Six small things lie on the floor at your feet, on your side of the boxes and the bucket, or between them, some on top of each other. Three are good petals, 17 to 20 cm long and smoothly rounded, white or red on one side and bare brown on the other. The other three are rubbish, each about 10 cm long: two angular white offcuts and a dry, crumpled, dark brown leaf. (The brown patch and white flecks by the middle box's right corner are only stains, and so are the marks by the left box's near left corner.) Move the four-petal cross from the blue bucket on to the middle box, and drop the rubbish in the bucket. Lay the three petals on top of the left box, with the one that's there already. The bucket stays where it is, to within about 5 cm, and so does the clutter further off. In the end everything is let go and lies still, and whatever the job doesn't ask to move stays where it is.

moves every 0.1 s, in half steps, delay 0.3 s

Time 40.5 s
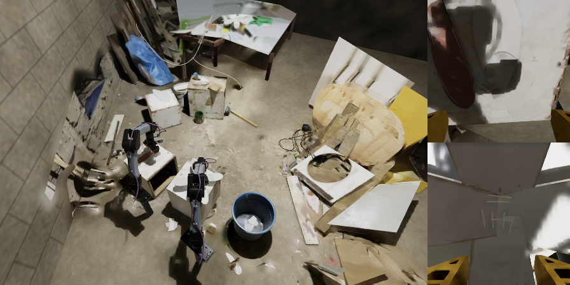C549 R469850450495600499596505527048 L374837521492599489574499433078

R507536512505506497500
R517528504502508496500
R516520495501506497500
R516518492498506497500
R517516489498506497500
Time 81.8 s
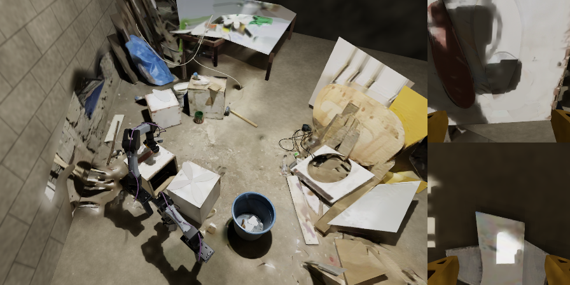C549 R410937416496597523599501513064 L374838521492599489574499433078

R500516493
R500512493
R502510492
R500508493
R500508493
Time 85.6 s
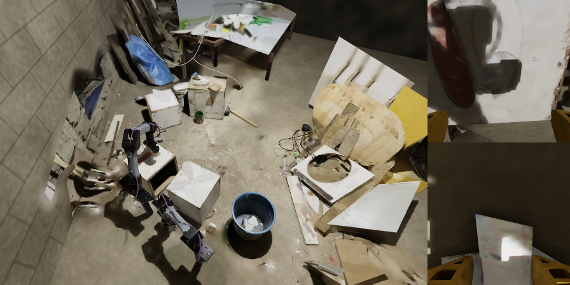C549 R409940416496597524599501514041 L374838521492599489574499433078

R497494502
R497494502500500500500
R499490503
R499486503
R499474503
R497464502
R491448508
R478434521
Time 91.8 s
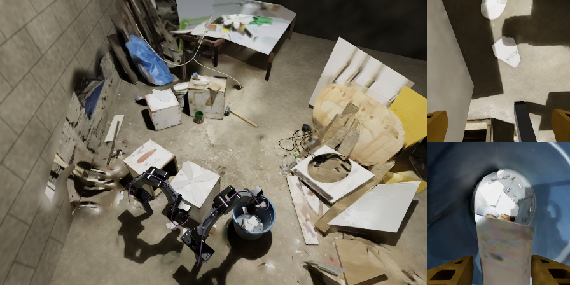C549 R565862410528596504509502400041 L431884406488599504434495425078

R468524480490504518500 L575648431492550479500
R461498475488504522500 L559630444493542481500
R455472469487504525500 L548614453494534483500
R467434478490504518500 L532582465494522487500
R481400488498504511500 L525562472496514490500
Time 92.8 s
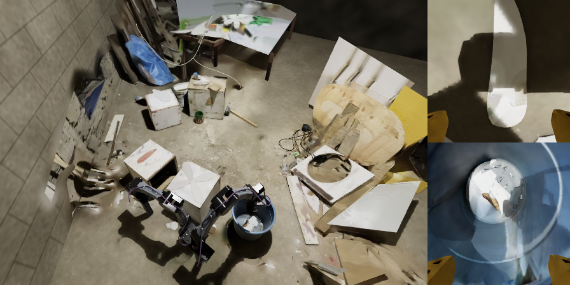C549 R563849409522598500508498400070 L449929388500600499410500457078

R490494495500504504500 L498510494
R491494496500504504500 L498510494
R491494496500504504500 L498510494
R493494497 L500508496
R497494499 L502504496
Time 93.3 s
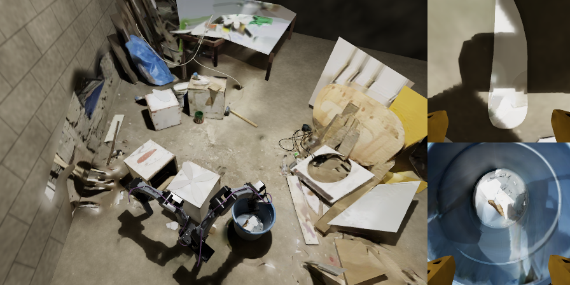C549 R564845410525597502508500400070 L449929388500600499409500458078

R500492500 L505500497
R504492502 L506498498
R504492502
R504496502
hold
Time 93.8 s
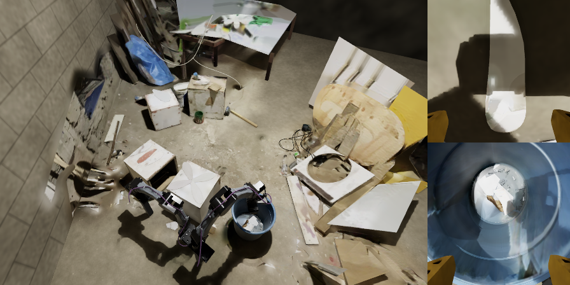C549 R563846409522598501507500400070 L448930388501600499409500459078

hold
hold
L492514498500498504500
L481530496503496508500
L481550496503496508500
L477562501503498508500
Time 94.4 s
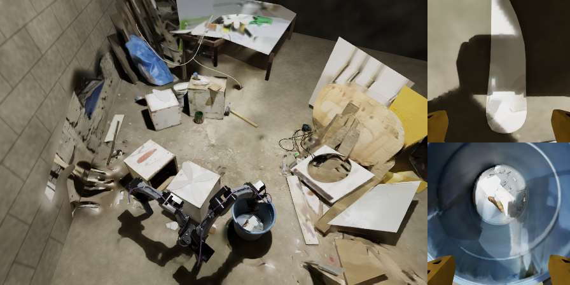C549 R563845409523597502507501400070 L449930387501600499409501459078

L475552506504498510500
L479538508504498507500
L484522505503498505500
L488514503503498505500
L486514504502498506500
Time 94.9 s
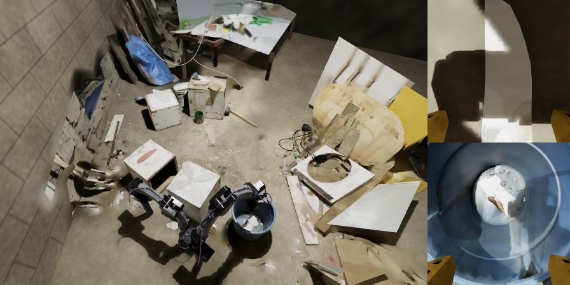C549 R563845409523597502507501400070 L449939386502600499409501459078

L484514505502498506500
L481510507504498507500
L481508507504498507500
L481508507504498507500
L481508507503498508500
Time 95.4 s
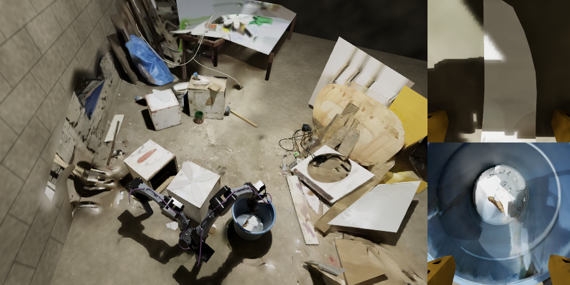C549 R563845409523597502507501400070 L449942386502600499409501459078

L481508507503498508500
L482508509503498505500
L484508508503498505500
L484508508503498505500
L484508508
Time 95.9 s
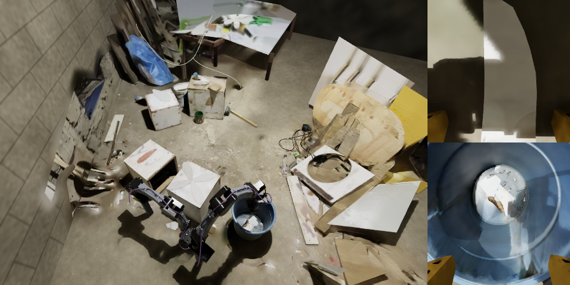C549 R563845409523597502507501400070 L449942386501600499409501459078

L484506508
L485506507
L484506505
L484506505
L485506507
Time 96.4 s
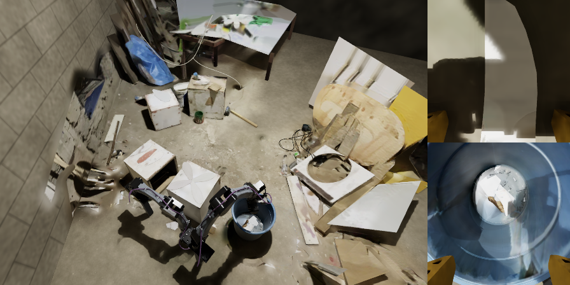C549 R563845409523597502507501400070 L449942386501600500409501458078

L484506505
L484506505
L484506505
L485504507
L485500507
L484500505
L484502505
L484502505500500504495
L485500507500500504495
L485500507500500504492
L488500507500500504492
L489500509502500503492
L492500510501500502492
L495500510503500501492
L495500508503500501492
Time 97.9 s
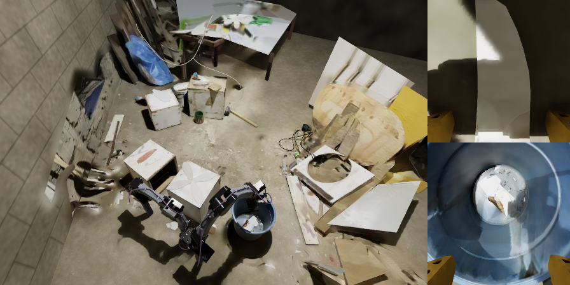C549 R563845409523597502507501400070 L448942385500600499409499458067

L500498504502500499492
L497500507501500502492
L497500507501500502492
L499500506501500502492
L499500506500500500492
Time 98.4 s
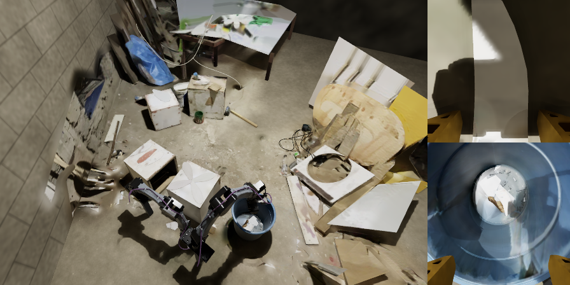C549 R563845409523597502507501400070 L447942386500600499409499458054

L500500504500500500492
L500500504500500500492
L499500503500502500492
L499500503500502500495
L499500503500500500506
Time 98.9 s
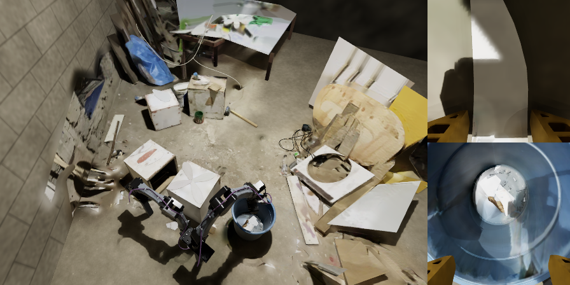C549 R563845409523597502507501400070 L447942386499600500409499458044

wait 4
L502494499
L503488498497500499500
L503468498
L508448497497496499500
L506408498497488499500
L522372491492478495500
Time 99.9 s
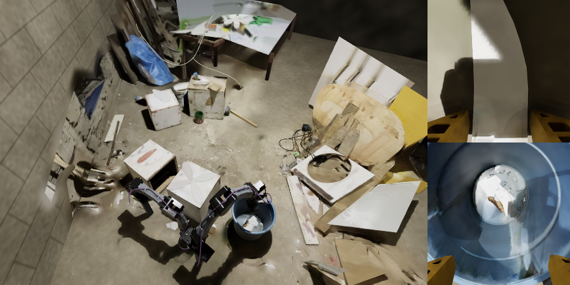C549 R563845409523597502507501400070 L447942386499600500409499458044

L532328491490466492500
L544302491487456487500
L531296504487452487500
L511302517489450490500
L488314529492452495500
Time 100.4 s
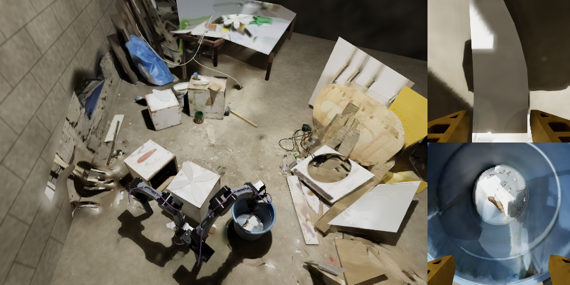C549 R563845409523597502507501400070 L434928395489599506414493450044

L473318536493452500500
R503500501500498500500 L466320543493452500500
R506498501501496497500 L458322550494450499500
R492500503497484495522 L451328557494452499500
R479500504494472490522 L441334563494452499500
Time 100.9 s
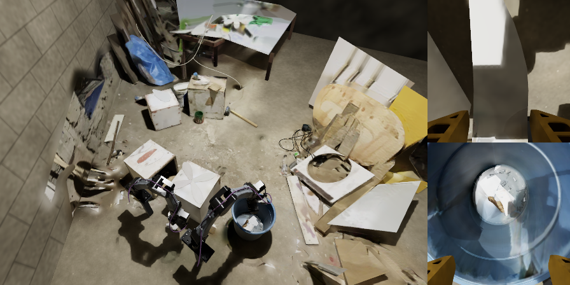C549 R563845409523597502507501400070 L426894405488599504431495428044

R438502503488452489512 L443348574492452495500
R412490506487438482500 L444358583491452494500
R380486512487426482500 L464386601491448486500
R364488513487422482500 L482406613493444481500
R357500505486422485500 L477434628496440486500
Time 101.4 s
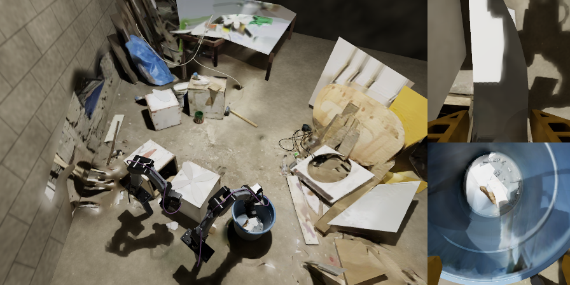C549 R555850405520598499519495402092 L414863420489599500457495410044

R352508499487424487500 L468450636499442491500
R353512496490424488500 L461464645502438492500
R351514497492424491500 L464470653506436491500
R352518501496424490500 L467472661511432491500
R350522505500424493500 L470474670514432491500
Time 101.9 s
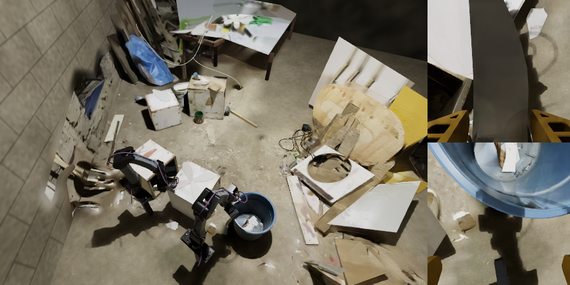C549 R520852402522598498563484424092 L406850448495600495504495400044

R344530511504422495500 L469476680515430490500
R341534518508420497500 L465480685518430491500
R333544525510416501500 L464486679522436491500
R327552526511416502500 L466490678524442490500
R330576520503416505500 L474498665529454489500
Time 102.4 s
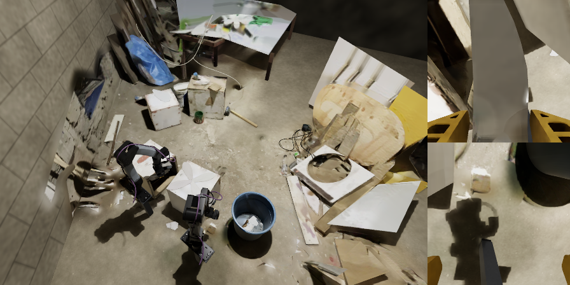C549 R485859397521598503594480472092 L393851477496600491557495418044

R334592515497418507500 L483502660533462489500
R351608518489418509500 L498516620531478490500
R350614536487416513500 L507526593530490491500
R361622545486418516500 L512520564523496492500
R372628541482418516500 L509514549518498495500
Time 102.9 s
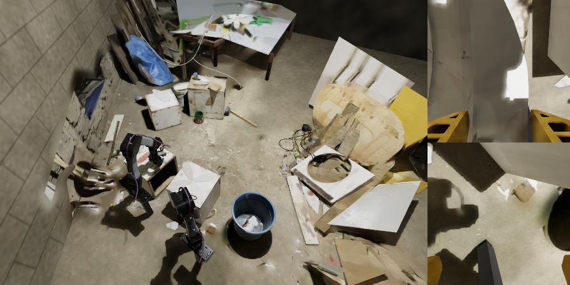C549 R454873395517598510592480533092 L383856500499600492582497443044

R388634535481422515500 L507506538517498497500
R397638532478422514500 L505504535515498498500
R403638530481428515500 L507500533514498496500
R408636527484432515500 L506498536514498496500
R423620520487446513500 L506494536516498495500
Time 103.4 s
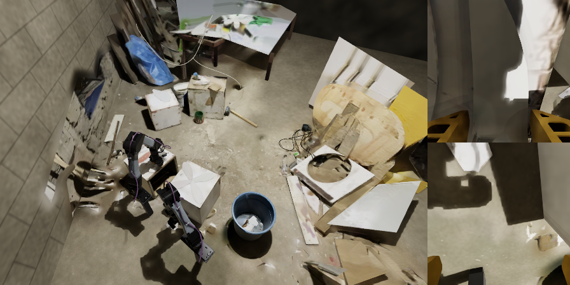C549 R433899402510599504567490574092 L383863503499600494583497444044

R436606514489456512500 L506494536516498495500
R454578506491470508500 L506494532514498496515
R468560499492480505500 L505494530512498497515
R483536487491490501500 L501490521509498499510
R492526479491496501500 L490486514505496504500
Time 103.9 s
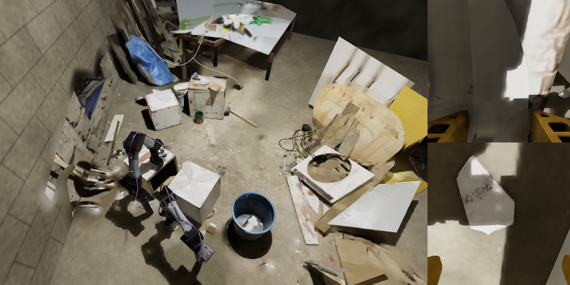C549 R418923411502600503541497591092 L383864502500600493583496444046

R497518473490496499500 L486462500499496506500
R497518473490496499500 L481440486493496507500
R497518473490496499500 L480400484491496508500
R497518473490496499500 L489364502
R498514475490496499500 L502352537515498498500
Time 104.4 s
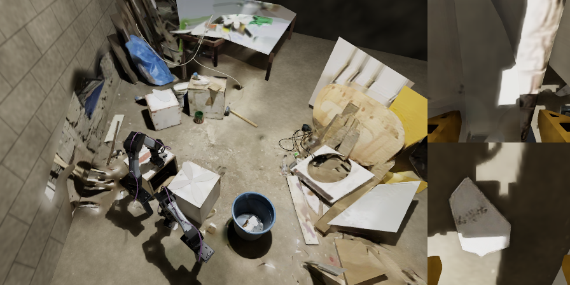C549 R415927414500600504538497593092 L384864500500599490583494444057

R501508483493498500500 L508360554523498495500
R498502494 L509390556526498493500
L510412560529498494500
L508432550525498494500
L506442543523498495500
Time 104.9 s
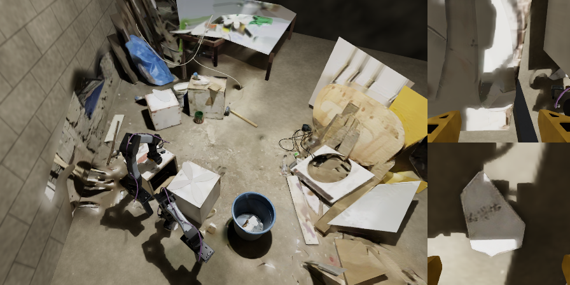C549 R415930410501600499536501593092 L383847500498599487583495444057

L505448537521498496500
L504450536520498494500
L504450536520498494500
L504450536520498494500
L504456533518498495500
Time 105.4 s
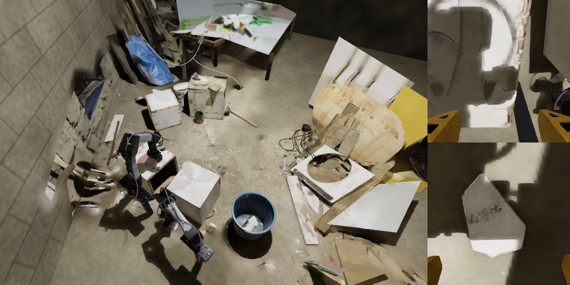C549 R415929411500600499536501593092 L383844502499599490583496444057

L504470521512498497500
L501490509
hold
hold
hold
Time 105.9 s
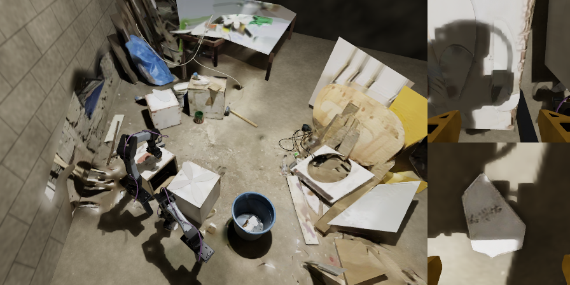C549 R415929411500600499536501593092 L384837507501600499583498445057

hold
R503516498503500501500
R504532495
R506550494
R504560495503500501500
R498548504
R490532511
R486518516505500504500
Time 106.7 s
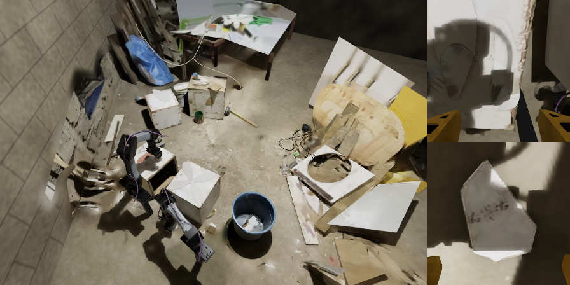C549 R417935408502600497536502593092 L384837507501600499584499445057

R484512520506500506500
R488508515505500504500
R493508507
R496508505
R496508505
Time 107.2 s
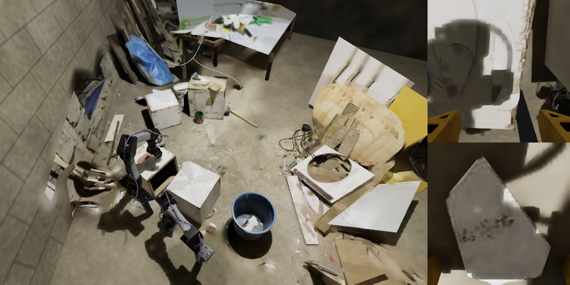C549 R417941408502600497536502593092 L384837507501600499584499445057

R496508505
R496508505
R496508505
R496508505
R496508505
R496508505
R496508505
R496508505
R496508505
R496508505
R496508505
R496506505
R496502505
R496502505
R496502505
R496502505504500502495
R496502505504500502495
R496502505504500502492
R497502502502500503492
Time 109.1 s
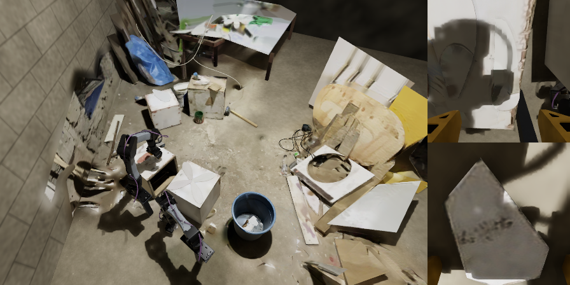C549 R417941408502600497536502593092 L384837507501600498584498445057

R498502501502500503492
R499502498501500502492
R502502496500500500492
R502502496500500500492
R504502495499500498492
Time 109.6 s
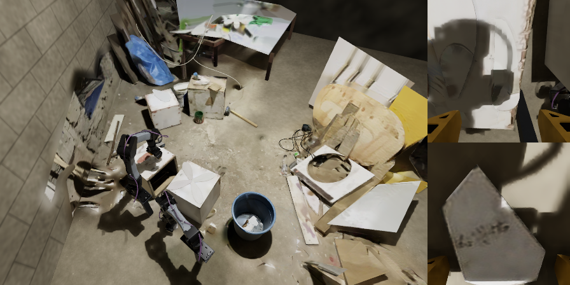C549 R416941409501600498536501593078 L384837507501600498584498445057

R504502495499500498492
R506502494499500498492
R504502495499500498492
R506502494499500498492
R506502494499500498495
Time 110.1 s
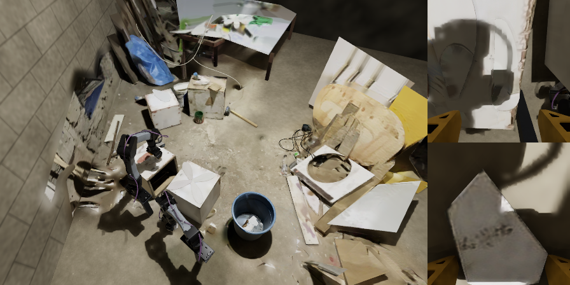C549 R416941409500600499536501593064 L384837507501600499584498445057

R506502494499500498495
R507502493499500498506
R507502493
R506502494
R506502494
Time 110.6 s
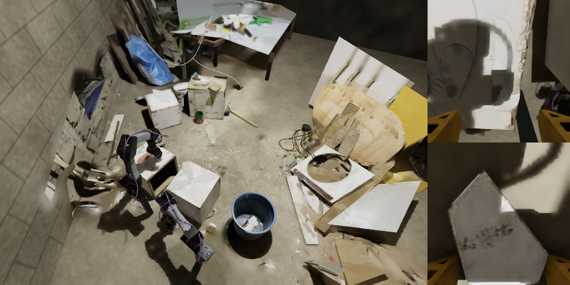C549 R416941409500600499536501593063 L384837507501600499584499445057

R507502493
R507502493
R507502493
R506502494
R506502494
R506502494
R507502493
R507502493
R507502493
R507500496
R503494498
R498488501501500502500
R500468500500500500500
R499450498498502501500
R511410491493508497500
R506370498493514500500
R505328508492522503500
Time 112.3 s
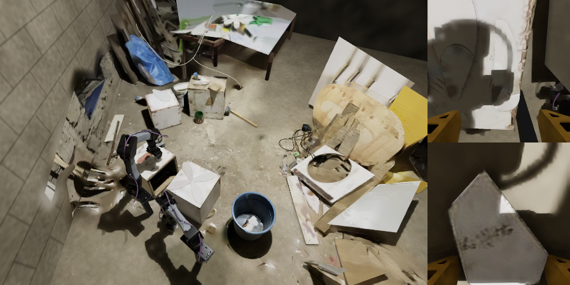C549 R417941408500600499536501593063 L384837507501600499584499445057

R511308510490530504500
R536306494486536500500
R561312473482540495500
R575318455479540492500
R581318444477538491500
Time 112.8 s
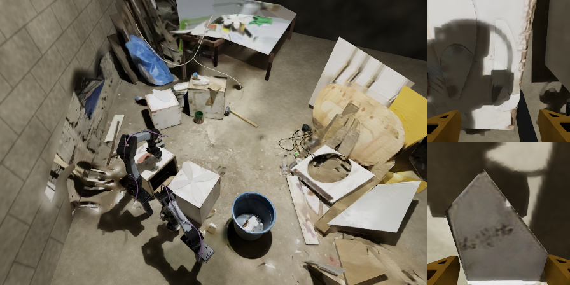C549 R424918401503600491542507590063 L384837507501600499584499445057

R584320442479538492500
R591322438479538492500
R599328435480540494500
R604334432480540494500
R610354457490546499500
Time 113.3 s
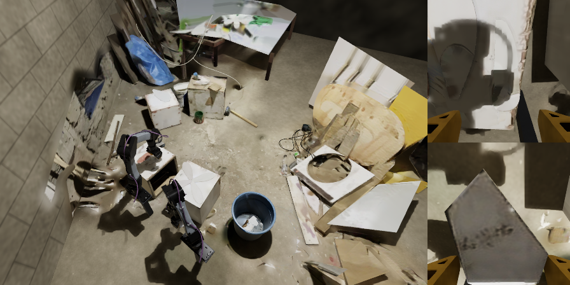C549 R439885394502598483561512578063 L384837507501600499584499445057

R613370481499550503500
R632394488500552500500
R645410482498552497500
R658440492497558492500
R669456516504564488500
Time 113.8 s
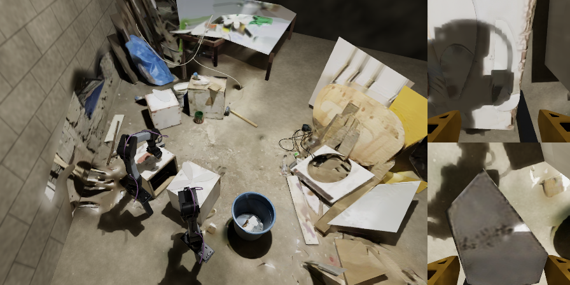C549 R459858393495599485584512554063 L384837507501600499584499445057

R674474537507566484500
R679490536504568483500
R675506527500566486500
R675510527502566485500
R676514528504568483500
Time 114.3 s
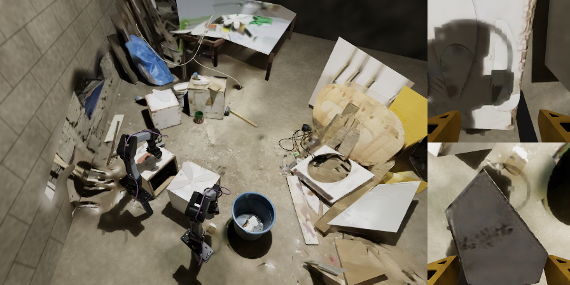C549 R492851397490599491599510507063 L384837507501600499584499445057

R675516527502568485500
R672518521503566486500
R668518519503564486500
R653514514504556488500
R638512512504550488500
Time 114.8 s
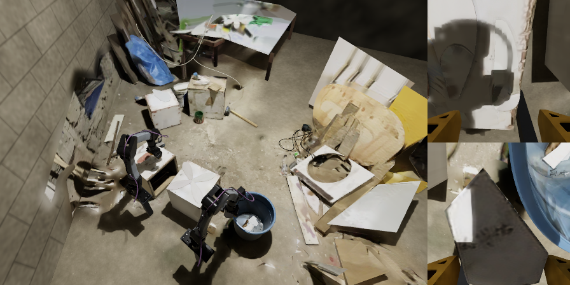C549 R525859402491599495593507464063 L384837507501600499584499445057

R611504508504538491500
R591500506502530492500
R558488501501518494500
R531482497498510497500
R512476493497506499530
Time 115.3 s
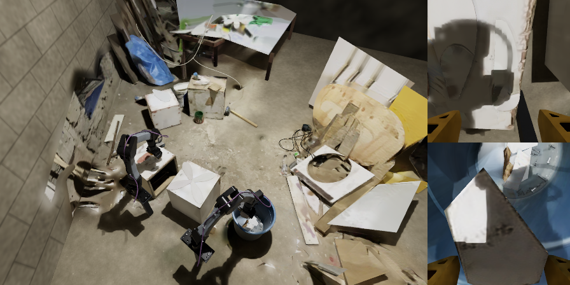C549 R553867405496600501578503438063 L384837507501600499584499445057

R507474493497506499530
R500472488495506503518
R494468483492506505500
R485440476488506510500
R478412473487506513500
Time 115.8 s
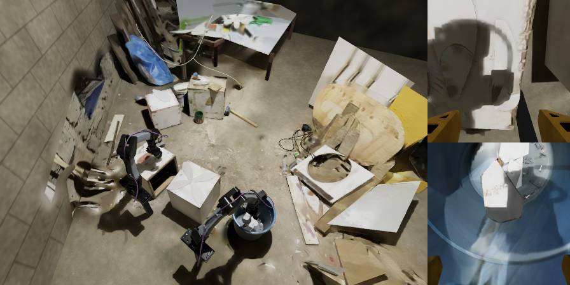C549 R557868406497600502576503435092 L384837507501600499584499445057

R491378482491506508500
R502350489496506500500
R527350505504506488500
R543360515512506478500
R532398510509506480500
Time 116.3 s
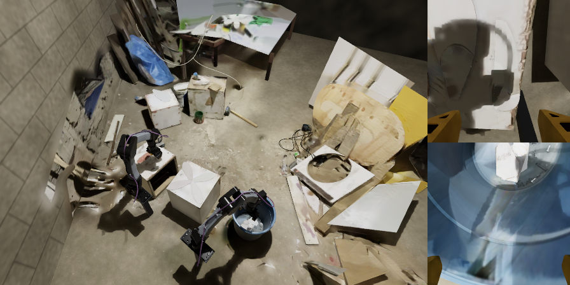C549 R553864403489599496576506435092 L384837507501600499584499445057

R519426500504506488500
R511440495502506492500
R510442494500506493500
R511442495500506493500
R511442495502506492500
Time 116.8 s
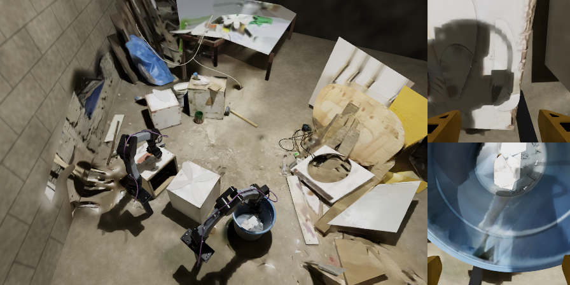C549 R557852406495600500576504435092 L384837507501600499584499445057

R512446497502504492500
R511456495502504492500
R510476496
R503498493
R500508496
R499508498
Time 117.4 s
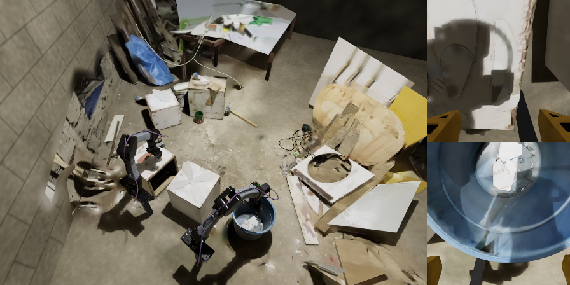C549 R558844406498600501575503434092 L384837507501600499584499445057

R499508498
R500508500
R498508501
R500508500
R500508500
R500508500
R498508501
R500508500
R498508501
R500508500
R500508500
R498506501
R498506501
R500506500
R500506500
R500504500
hold
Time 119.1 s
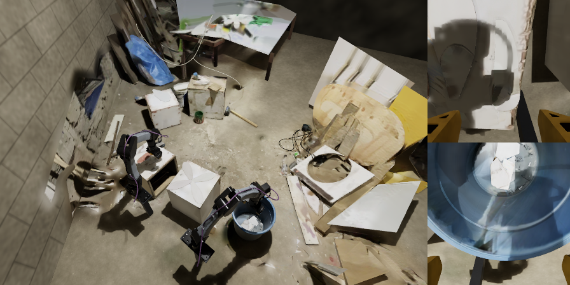C549 R559844406498600500575502433092 L384837507501600499584499445057

done
